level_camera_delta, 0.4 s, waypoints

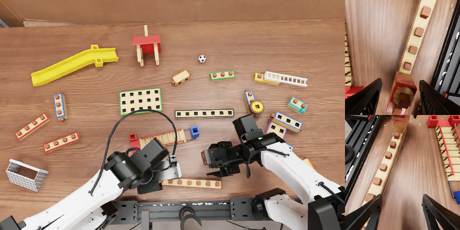R 112 810 116, -69 71 -14, -21 -1 98, 53. L -60 800 77, 23 97 1, 20 -4 -98, 53. Camera 872, -1 94 34, 100 1 0

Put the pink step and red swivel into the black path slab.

R499494505504500501501 L505491502500501497501
